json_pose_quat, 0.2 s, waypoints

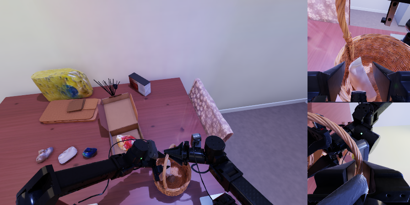R 185 -84 241, 24 97 -11, 9 9 99, 13. L 197 -87 117, 11 -84 -53, -98 -18 8, 50. Camera -68 -28 801, 69 -3 -72, -7 -100 -3
{"right": {"position": [0.185, -0.084, 0.241], "rotation": [0.060, 0.113, 0.735, 0.666], "gripper": 0.013}, "left": {"position": [0.197, -0.087, 0.117], "rotation": [0.337, 0.685, -0.544, 0.348], "gripper": 0.050}}

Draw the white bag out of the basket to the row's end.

{"right": {"position": [0.188, -0.085, 0.239], "rotation": [0.064, 0.127, 0.736, 0.661], "gripper": 0.000}, "left": {"position": [0.200, -0.089, 0.119], "rotation": [0.334, 0.686, -0.541, 0.354]}}
